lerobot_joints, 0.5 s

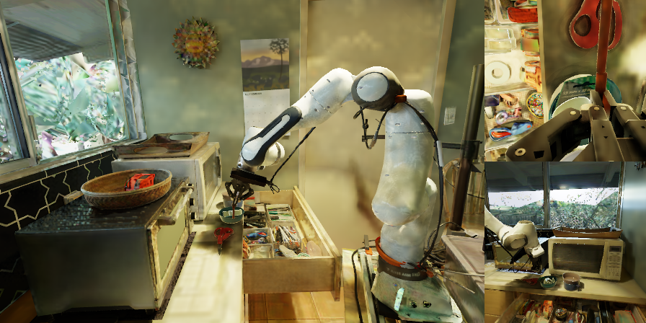R joints -31 3 20 -131 16 151 44, 592 -101 338, 33 8 -94, 88 35 34, 8. Camera 196 762 740, 37 -90 -22, -93 -37 -4
{"j1.pos": -31.0, "j2.pos": 2.5, "j3.pos": 19.8, "j4.pos": -130.6, "j5.pos": 15.7, "j6.pos": 151.2, "j7.pos": 44.2, "grip.pos": 9}

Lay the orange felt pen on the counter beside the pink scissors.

{"j1.pos": -26.1, "j2.pos": 3.2, "j3.pos": 22.7, "j4.pos": -130.4, "j5.pos": 4.3, "j6.pos": 153.2, "j7.pos": 61.8, "grip.pos": 0}
